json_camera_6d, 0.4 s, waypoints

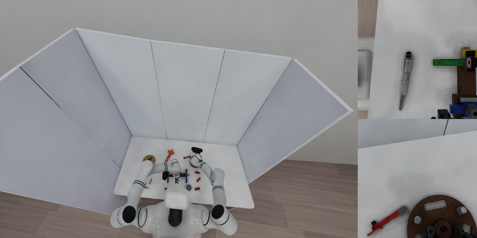R 172 419 1342, 11 35 93, 96 20 -19, 40. L -16 539 1202, 2 65 76, 0 -76 65, 0. Camera 1334, -2 -63 -77
{"right": {"position": [0.172, 0.419, 1.342], "rotation": [0.252, -0.917, 0.310, 0.962, 0.200, -0.188], "gripper": 0.040}, "left": {"position": [-0.016, 0.539, 1.202], "rotation": [-1.000, 0.007, 0.015, 0.004, -0.758, 0.652], "gripper": 0.000}}

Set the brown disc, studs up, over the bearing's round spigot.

{"right": {"position": [0.171, 0.420, 1.347], "rotation": [0.251, -0.917, 0.311, 0.962, 0.200, -0.187], "gripper": 0.028}, "left": {"position": [-0.017, 0.539, 1.202], "rotation": [-1.000, 0.006, 0.016, 0.006, -0.757, 0.653], "gripper": 0.000}}
